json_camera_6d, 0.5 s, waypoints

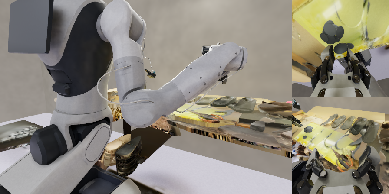R 293 -86 714, 17 13 98, 98 7 -18, 126. L -18 -44 1071, 20 96 21, 48 9 -87, 38. Camera 235, -1 -98 -17
{"right": {"position": [0.293, -0.086, 0.714], "rotation": [0.089, -0.989, 0.118, 0.981, 0.067, -0.183], "gripper": 0.126}, "left": {"position": [-0.018, -0.044, 1.071], "rotation": [0.852, -0.277, 0.445, 0.484, 0.092, -0.870], "gripper": 0.038}}

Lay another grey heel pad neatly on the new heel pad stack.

{"right": {"position": [0.293, -0.086, 0.714], "rotation": [0.089, -0.989, 0.118, 0.981, 0.067, -0.183], "gripper": 0.126}, "left": {"position": [-0.025, -0.012, 1.034], "rotation": [0.992, -0.125, -0.032, -0.009, 0.180, -0.984], "gripper": 0.025}}
